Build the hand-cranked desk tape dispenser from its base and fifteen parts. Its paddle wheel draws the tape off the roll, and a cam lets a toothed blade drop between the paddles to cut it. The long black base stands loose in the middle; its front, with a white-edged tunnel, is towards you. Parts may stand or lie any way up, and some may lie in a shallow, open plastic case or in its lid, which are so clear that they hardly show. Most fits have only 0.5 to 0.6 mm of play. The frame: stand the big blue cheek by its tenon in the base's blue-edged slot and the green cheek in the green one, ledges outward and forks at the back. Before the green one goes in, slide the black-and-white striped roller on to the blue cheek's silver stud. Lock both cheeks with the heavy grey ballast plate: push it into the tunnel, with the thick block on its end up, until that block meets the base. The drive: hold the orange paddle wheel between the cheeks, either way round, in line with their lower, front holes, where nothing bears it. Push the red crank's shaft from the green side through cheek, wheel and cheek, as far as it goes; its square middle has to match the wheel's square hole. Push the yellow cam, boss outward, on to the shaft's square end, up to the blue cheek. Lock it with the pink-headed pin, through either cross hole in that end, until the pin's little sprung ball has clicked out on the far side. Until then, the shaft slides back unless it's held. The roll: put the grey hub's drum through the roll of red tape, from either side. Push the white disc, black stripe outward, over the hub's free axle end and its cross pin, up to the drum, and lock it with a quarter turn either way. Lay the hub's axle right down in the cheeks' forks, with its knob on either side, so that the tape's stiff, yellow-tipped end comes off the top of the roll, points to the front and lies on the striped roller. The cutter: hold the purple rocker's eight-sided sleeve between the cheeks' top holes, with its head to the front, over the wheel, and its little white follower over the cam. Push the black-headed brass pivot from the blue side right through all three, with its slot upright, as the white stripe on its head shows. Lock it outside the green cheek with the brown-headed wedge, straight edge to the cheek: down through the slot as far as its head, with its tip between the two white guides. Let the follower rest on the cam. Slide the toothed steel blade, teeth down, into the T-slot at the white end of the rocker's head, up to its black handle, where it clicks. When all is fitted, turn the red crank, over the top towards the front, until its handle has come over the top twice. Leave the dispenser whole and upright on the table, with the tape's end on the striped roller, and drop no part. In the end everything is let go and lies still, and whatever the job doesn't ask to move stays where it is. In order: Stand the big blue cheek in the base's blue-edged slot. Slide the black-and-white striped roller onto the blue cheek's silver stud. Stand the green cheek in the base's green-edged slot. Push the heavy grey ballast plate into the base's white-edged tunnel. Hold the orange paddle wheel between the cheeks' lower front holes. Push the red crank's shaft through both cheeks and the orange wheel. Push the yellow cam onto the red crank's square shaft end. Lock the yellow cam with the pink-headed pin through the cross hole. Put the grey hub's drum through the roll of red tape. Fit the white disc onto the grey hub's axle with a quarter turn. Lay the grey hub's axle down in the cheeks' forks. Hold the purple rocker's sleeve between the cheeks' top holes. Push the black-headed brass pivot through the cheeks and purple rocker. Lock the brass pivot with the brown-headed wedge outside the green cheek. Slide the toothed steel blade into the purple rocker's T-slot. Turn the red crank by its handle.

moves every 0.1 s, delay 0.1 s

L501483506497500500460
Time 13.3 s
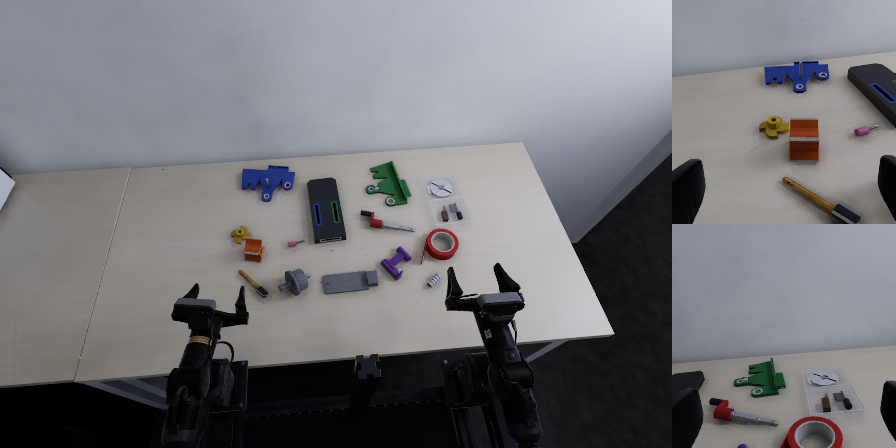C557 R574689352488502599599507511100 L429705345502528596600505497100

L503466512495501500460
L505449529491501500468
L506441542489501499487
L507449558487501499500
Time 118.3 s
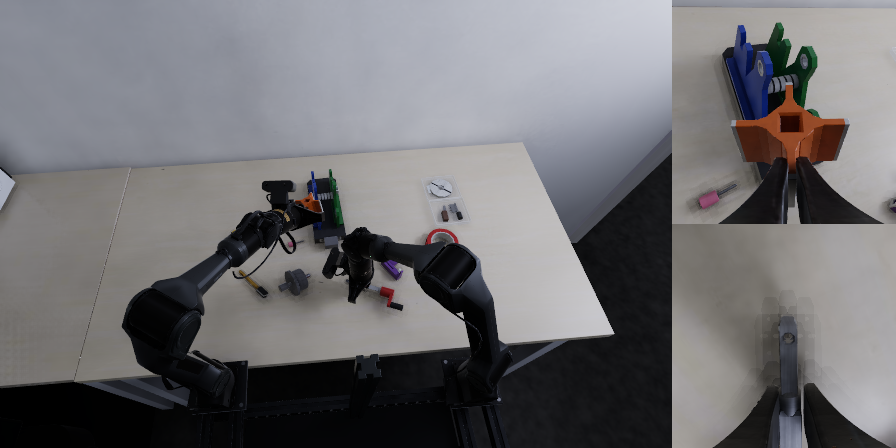C557 R515747365511599497533499594012 L476700396531567567595474482005

R500504500
R500503500
R500503500
hold
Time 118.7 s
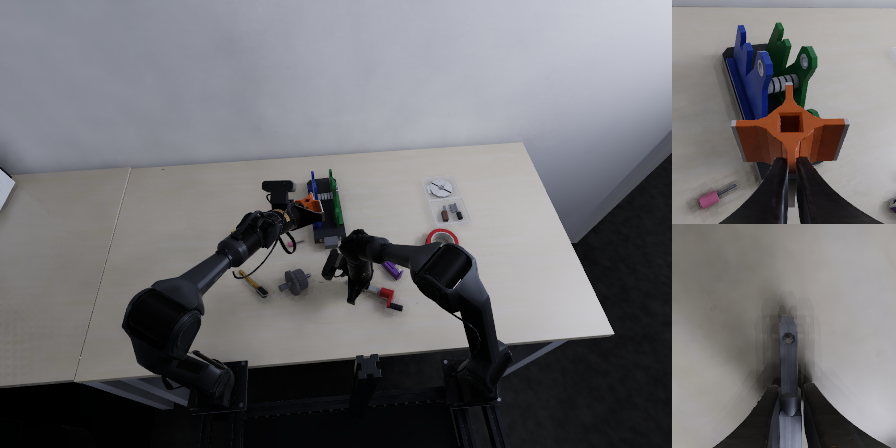C557 R516748365512599498533498594012 L476700396531567567595474482005

hold
hold
hold
R500500500500500500529
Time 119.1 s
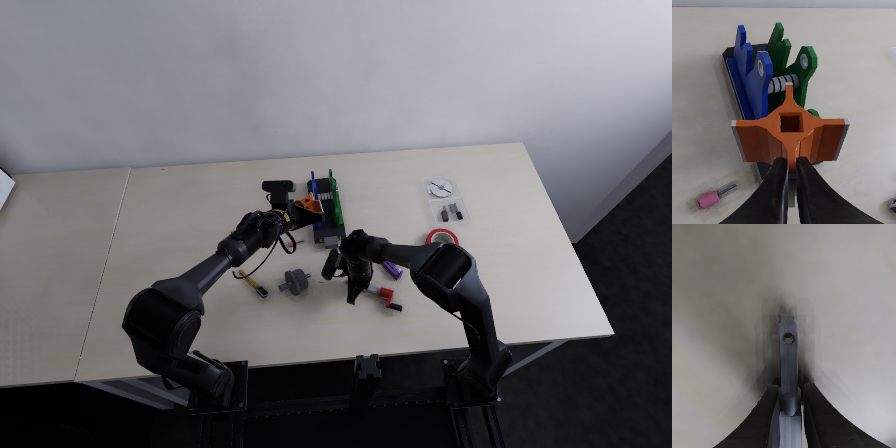C557 R515748365512599498534498594012 L476700396531567567595474482005

R500500500500500500529
R500500500500500500522
R500500500500500500505
hold
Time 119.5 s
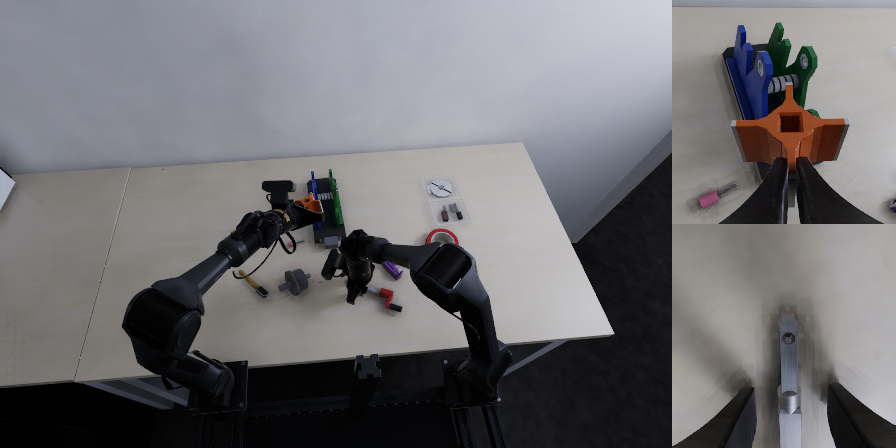C557 R515748365512599498534498594039 L476700396531567567595474482005

hold
R499491500500500500535
R498482500500500500535
R491472504504499502522
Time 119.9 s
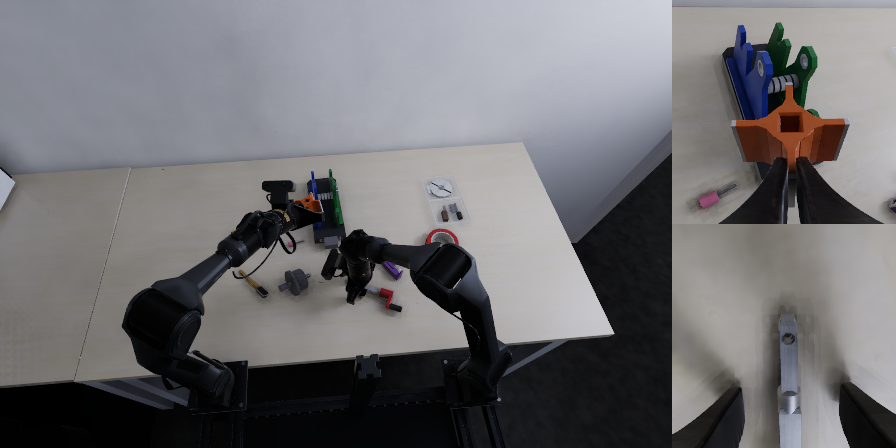C557 R515748365512599499534497594070 L476700396531567567595474482005

R485463508508499505505
R499462526519502506500
R516464541529506507500
R537470551535508509500
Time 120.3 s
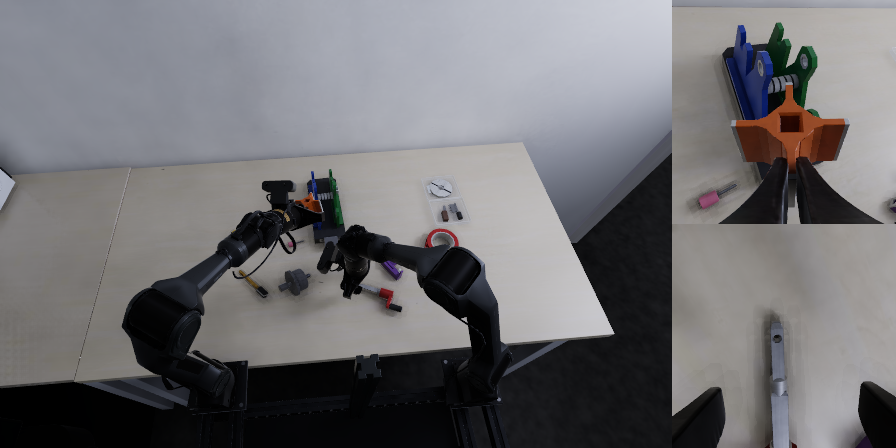C557 R513739369508599510534488593075 L476700396531567567595474482005

R551474557536508512500
R558479546532504516500
R560482534529499520500
R550490506520492524500
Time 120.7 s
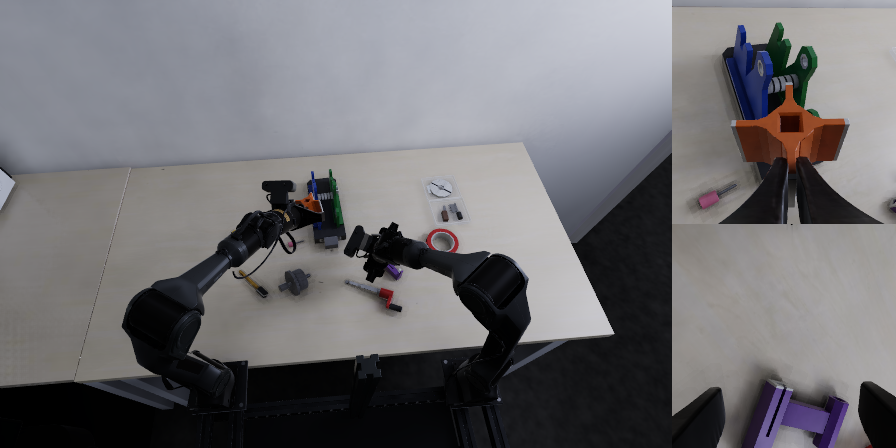C557 R532731386495587549544458579075 L476700396531567567595474482005

R540497484512487526500
R524503458503484527500
R514506440496482529500
R500507430489482530500
